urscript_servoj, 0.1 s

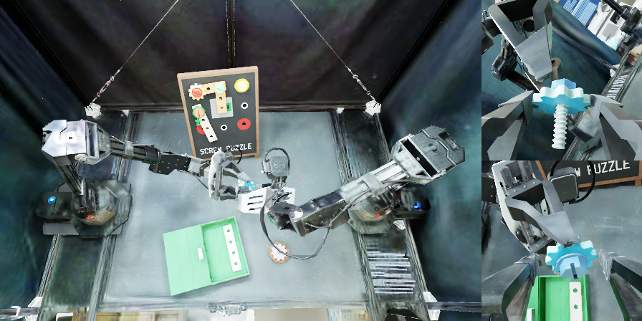R joints 24 0 9 -51 76 121, -20 -46 256, 61 45 -65, 23 -89 -40, 58. L joints 16 15 34 -136 69 30, -17 -38 238, -44 -88 18, -54 10 -83, 51. Camera -286 -20 962, 44 -1 -90, -1 -100 0
servoj([0.4264, -0.0066, 0.1485, -0.8826, 1.3287, 2.1193]) # right
rq_move(6) # right
servoj([0.2753, 0.2620, 0.6017, -2.3685, 1.2038, 0.5297]) # left
rq_move(33) # left

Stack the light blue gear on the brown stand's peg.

servoj([0.4960, 0.0294, 0.1787, -0.9815, 1.3899, 2.3594]) # right
rq_move(5) # right
servoj([0.2748, 0.2699, 0.6043, -2.3690, 1.2124, 0.5360]) # left
rq_move(208) # left
